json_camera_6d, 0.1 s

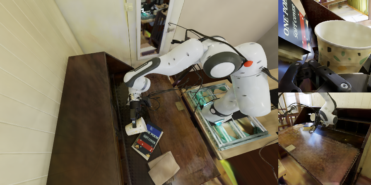R -17 216 585, 5 89 -45, -23 -43 -88, 78. Camera 746, 1 -52 -85
{"arm": {"position": [-0.017, 0.216, 0.585], "rotation": [0.973, -0.146, -0.180, -0.226, -0.426, -0.876], "gripper": 0.078}}

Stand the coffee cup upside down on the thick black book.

{"arm": {"position": [-0.008, 0.255, 0.559], "rotation": [0.989, -0.120, 0.083, 0.019, -0.458, -0.889], "gripper": 0.077}}
